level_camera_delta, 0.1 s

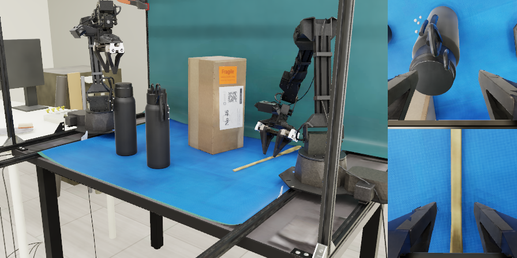R 258 413 1258, -36 87 -33, -67 0 75, 36. L -287 138 1324, 0 100 -1, -57 1 82, 59. Camera 438, 0 25 97, 100 0 0

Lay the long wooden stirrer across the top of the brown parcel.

R499507500500500500499 L500500500500500500500
